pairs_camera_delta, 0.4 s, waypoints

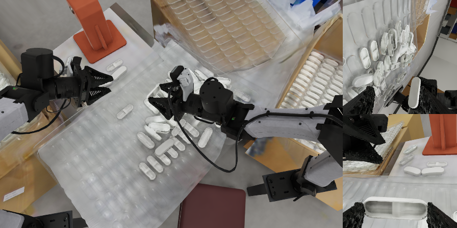R -38 -56 730, -88 -28 37, 46 -65 61, 62. L -184 -85 743, 81 -14 57, 35 -66 -67, 45. Camera 830, 0 -34 -94

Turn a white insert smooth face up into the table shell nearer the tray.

R: position x=-18 y=-16 z=-27 rotation rx=+5.4 ry=-12.3 rz=+6.1 grip=-4 | L: position x=+35 y=+2 z=-47 rotation rx=+1.8 ry=+12.6 rz=-4.2 grip=+6
